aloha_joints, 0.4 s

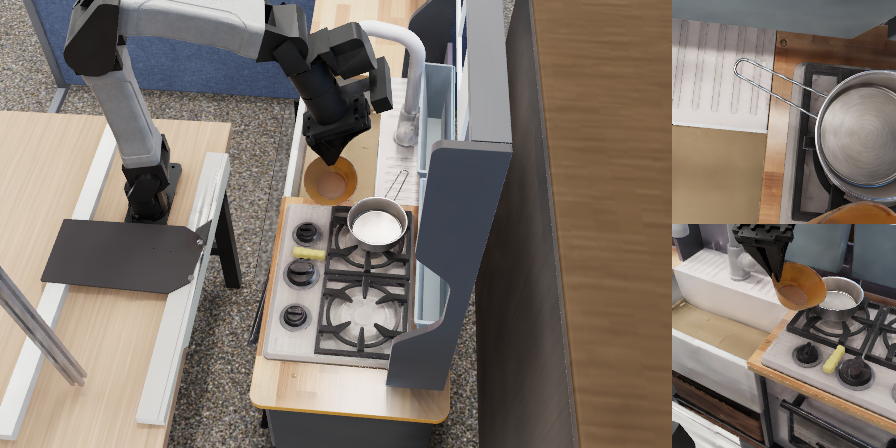R joints 10 86 69 -50 5 2, 304 38 115, 40 -2 -92, 9 -99 6, 3. Camera 386 -743 1009, -5 59 -81, 100 9 0
[0.166, 1.493, 1.199, -0.873, 0.084, 0.041, 0.03]

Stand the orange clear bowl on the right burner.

[0.026, 1.483, 1.160, -0.789, 0.129, -0.230, 0.00]
